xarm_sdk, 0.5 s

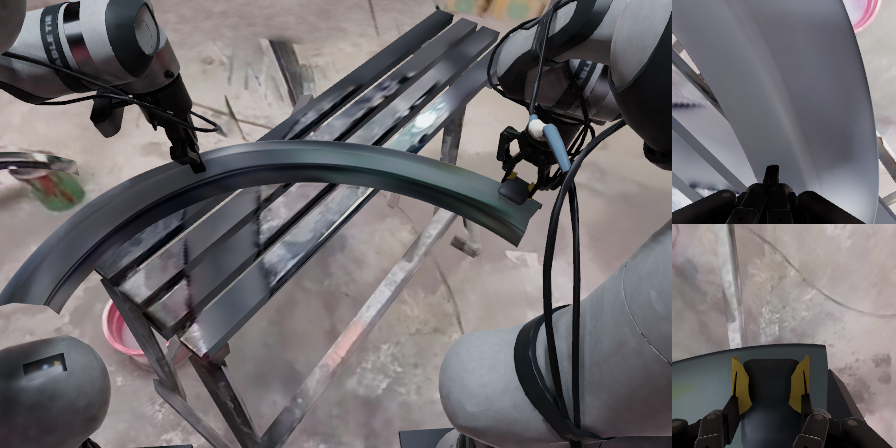R 449 -430 978, -1 7 -100, -69 -72 -4, 51. L 475 151 1016, -4 -20 -98, 99 12 -7, 0. Camera -132 -25 1602, 62 -7 -78, -7 -100 4
right.set_servo_cartesian([449.2, -430.5, 977.5, -177.6, 3.0, -43.5])
right.set_gripper_position(488)
left.set_servo_cartesian([474.7, 150.9, 1016.0, -176.0, 10.8, 97.8])
left.set_gripper_position(0)

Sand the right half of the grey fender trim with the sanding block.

right.set_servo_cartesian([452.4, -432.6, 973.8, -176.9, 3.8, -44.2])
right.set_gripper_position(102)
left.set_servo_cartesian([468.0, 150.4, 999.8, -174.5, 10.9, 98.1])
